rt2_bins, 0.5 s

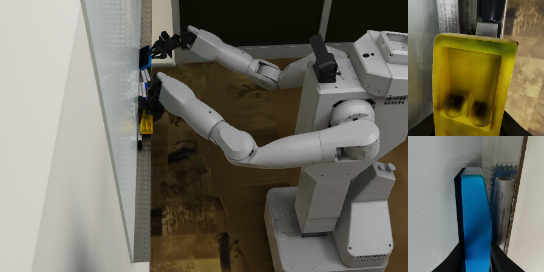R 732 -625 39, 86 -2 -50, -50 0 -86, 26. L 753 -187 30, 30 -1 -95, -95 2 -30, 53. Base. Camera 646 1420 1568, -6 -70 -72, -100 8 0

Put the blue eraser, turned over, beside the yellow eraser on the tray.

0 129 129 127 129 128 128 204 129 129 129 128 127 129 128 128 128 128
